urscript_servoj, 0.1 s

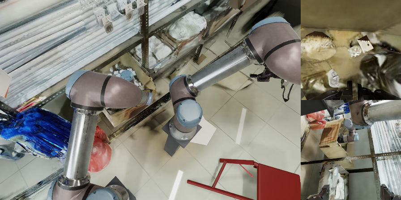R joints -39 -47 73 -39 -66 -76, -82 -737 396, 88 43 -22, 25 -3 97, 87. L joints 30 -32 94 -151 -90 -56, 437 -245 23, 0 0 -100, 7 100 0, 10. Camera -88 97 1160, 33 -34 -88, -72 -69 0
servoj([-0.6813, -0.8242, 1.2726, -0.6871, -1.1534, -1.3229]) # right
rq_move(1) # right
servoj([0.5177, -0.5608, 1.6329, -2.6379, -1.5712, -0.9720]) # left
rq_move(225) # left

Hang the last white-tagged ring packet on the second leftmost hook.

rq_move(0) # right
servoj([0.5378, -0.5700, 1.5966, -2.5489, -1.6368, -0.9606]) # left
rq_move(104) # left
